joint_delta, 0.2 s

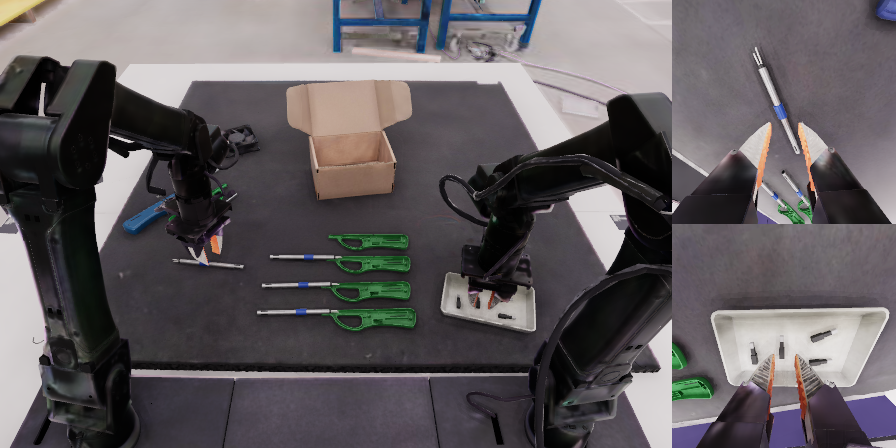R joints 12 90 40 -42 0 22, 221 -254 31, -1 0 -100, -25 -97 1, 24. L joints -9 111 69 -49 0 -74, 326 227 38, -4 1 -100, 89 -45 -4, 30. Camera -220 -7 623, 73 0 -69, 0 -100 -1

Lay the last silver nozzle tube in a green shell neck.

R500500500500500500499 L521483468532505386501
